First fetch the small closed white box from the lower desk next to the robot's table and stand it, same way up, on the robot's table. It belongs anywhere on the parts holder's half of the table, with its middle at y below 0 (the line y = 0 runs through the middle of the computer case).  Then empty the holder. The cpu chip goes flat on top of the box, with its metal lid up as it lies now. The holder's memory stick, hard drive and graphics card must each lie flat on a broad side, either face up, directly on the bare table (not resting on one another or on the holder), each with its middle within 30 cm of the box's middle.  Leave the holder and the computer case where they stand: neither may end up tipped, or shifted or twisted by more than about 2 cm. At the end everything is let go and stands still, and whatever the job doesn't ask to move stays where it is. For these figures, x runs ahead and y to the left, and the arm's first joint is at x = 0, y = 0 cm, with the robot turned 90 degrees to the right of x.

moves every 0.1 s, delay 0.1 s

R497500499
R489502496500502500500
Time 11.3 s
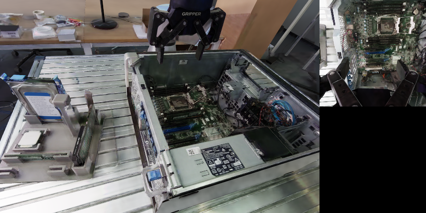C546 R519549327504600507597495525087

R475503492500505500500
R458506487499508500500
R438508483499511500500
R418511482499514500500
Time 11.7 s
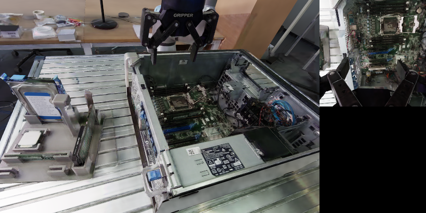C546 R510551325504600507598495519087

R398514484499517500500
R379518489499520500500
R361521498498523501500
R389517502499518501500
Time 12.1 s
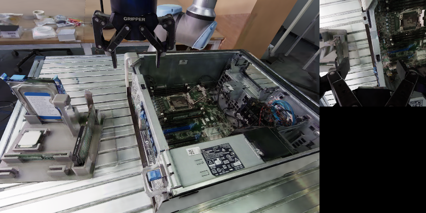C546 R487554322505600506600495506087

R377520513499520501500
R365523527499522501500
R390519524499518501500
R373523540499521501500
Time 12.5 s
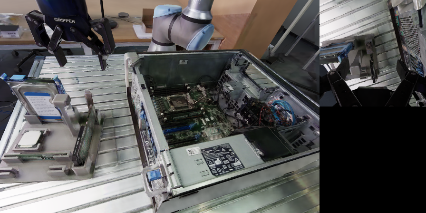C546 R454560327505600504599495487087

R406517533499515501500
R387522552499519501500
R370528574499522501500
R393523565499519501500
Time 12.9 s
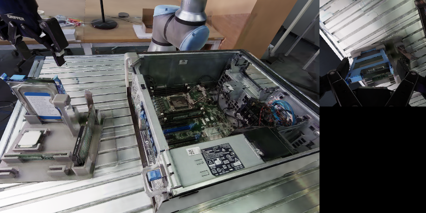C546 R427565339505600502596496471087

R379529588499522501500
R412521569499516501500
R400527594499520501500
R426521574500515501500
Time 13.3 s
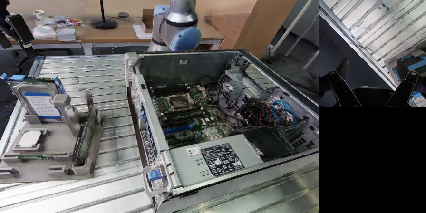C546 R402571358505600501590496456087

R413528602500519501500
R435522581500515501500
R425528611500519501500
R444522588500514501500
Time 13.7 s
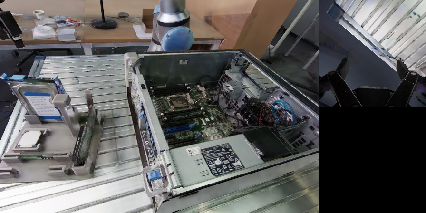C546 R385577380504600500583497444087

R437529618500518502500
R454522592500514501500
R451529622500518502500
R465522595500514501500
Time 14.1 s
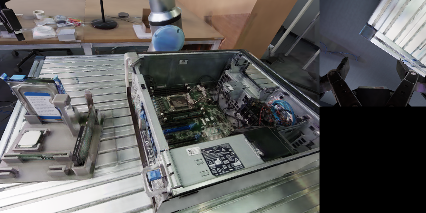C546 R372584405503600500574497433087

R464528623500517501500
R474522594500513501500
R476528620500516501500
R482533639500518501500
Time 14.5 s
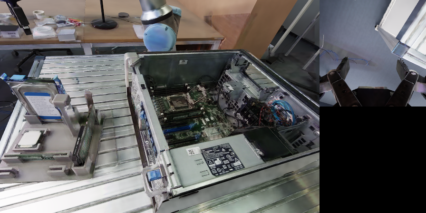C546 R365590432502600499565498424087

R488527615500515501500
R495530627501517501500
R503531630501517501500
R504524603501513501500
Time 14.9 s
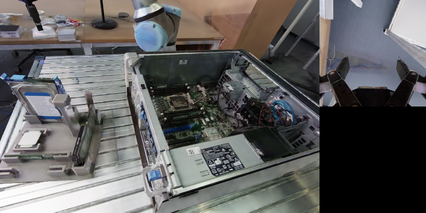C546 R364597462502600499554499416087

R510525606501514501500
R515524601501513501500
R518523596500512501500
R518521585500511501500
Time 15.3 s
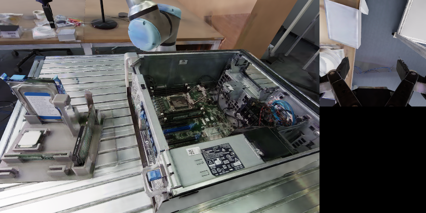C546 R367603486501600500544499410087

R515516564500508501500
R510511542500505501500
R506506524500503500500
R502503513
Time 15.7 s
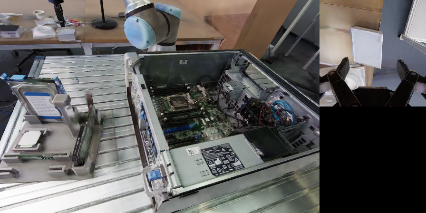C546 R370606498500600500540499408087

R501501506
R500501503
hold
hold
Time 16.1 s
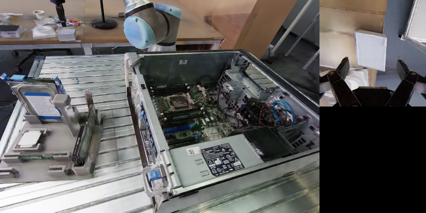C546 R370606500501600500539499408087

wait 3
R500505500
R500511500
R500516500
R500521500
R500523499
R500524499
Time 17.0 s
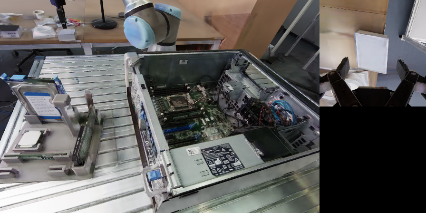C546 R370611500501600500539499408087

R500524499
R501524499
R501524499
R501523499
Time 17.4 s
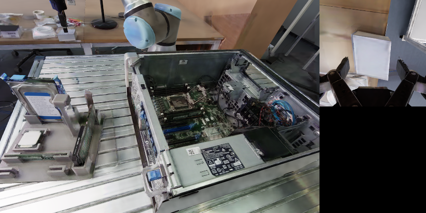C546 R370616500501600500539499408087

R501520499
R500518499
R500513500500500500460
R500508500500500500460
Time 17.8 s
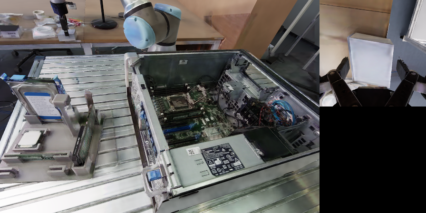C546 R370621500501600500539499408087

R500505499500500500460
R500502499
R500501499500500500460
R501500499500500500460
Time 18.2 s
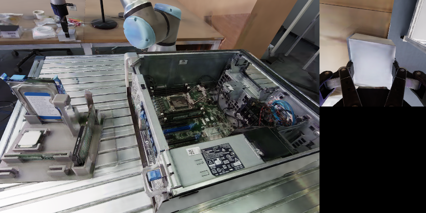C546 R370621500501600500539499408065

R501500499500500500460
R501500499500500500460
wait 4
R501495499
R501490499
R501485499
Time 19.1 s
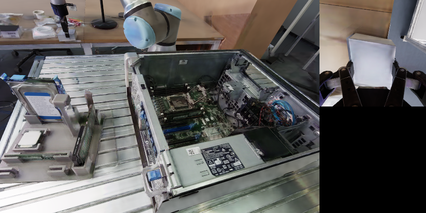C546 R370621500501600500539499408065

R500481500
R499478500
R499477501
R499477501
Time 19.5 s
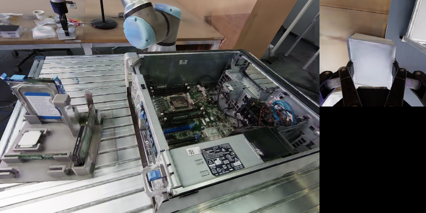C546 R371617499501600499539499408065

R499477501
R499477501
R498476501
R498481501
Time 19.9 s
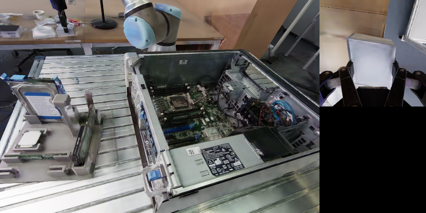C546 R371613499501600499539499408065

R498486501
R499491501
R499494501
R499496500
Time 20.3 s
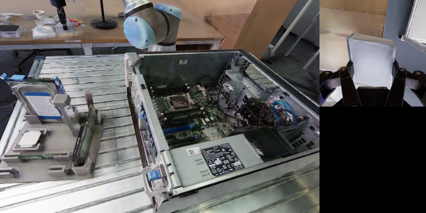C546 R371609500501600500539499408065

R499498500
hold
hold
hold
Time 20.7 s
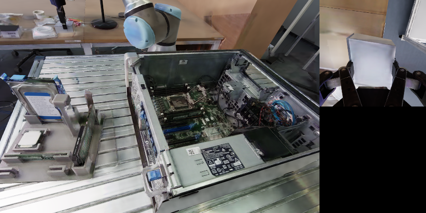C546 R370609499501600500540500408065

hold
R501499494500498500490
R506493477500492500490
R514484451500483500490
R525474421500472500490
R540466392500461500490
R536472409500467500490
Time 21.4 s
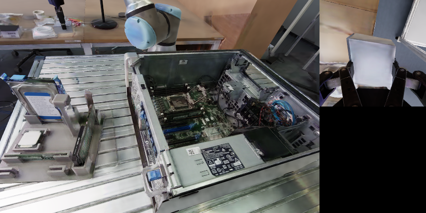C546 R375603483501600500557500418065

R550470393500460500490
R566472381500454500490
R557478403500462500490
R575480391500455500490
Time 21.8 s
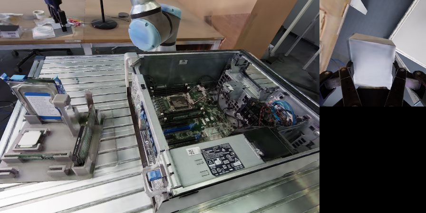C546 R386597460500600500579500439065

R591485387500450500490
R576490410500460500490
R590494407500455500490
R599500410500454500490
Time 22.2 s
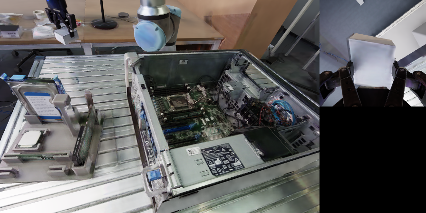C546 R404593435500600500596500471065

R581502431500463500490
R587507434500462500490
R585510442500464500490
R581512449500466500490
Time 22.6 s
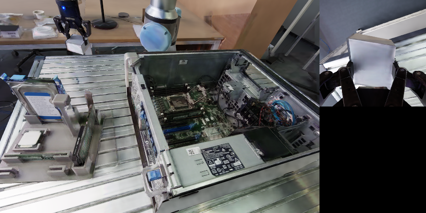C546 R425593417500600500600500504065

R566511461500472500490
R546509474500481499490
R528506485500489499490
R515504492500494499490
